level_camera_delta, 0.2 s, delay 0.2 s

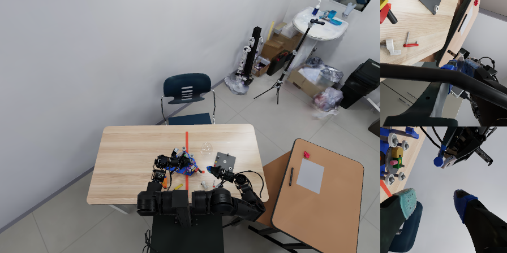R 98 1150 413, -92 9 38, -15 -98 -12, 41. L 2 1154 457, 89 43 16, 37 -88 30, 6. Camera 1359, -1 85 53, 100 1 0

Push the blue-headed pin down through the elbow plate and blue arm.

R486499506508494496501 L500500500500500500494
